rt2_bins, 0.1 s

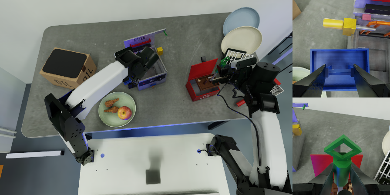R 309 -307 255, 86 20 -47, 23 -97 2, 22. L 351 77 190, 54 22 -82, 41 -91 3, 38. Camera -38 14 801, 38 -1 -92, -5 -100 -2

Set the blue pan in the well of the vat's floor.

0 128 128 128 128 128 128 255 138 112 128 129 126 123 255
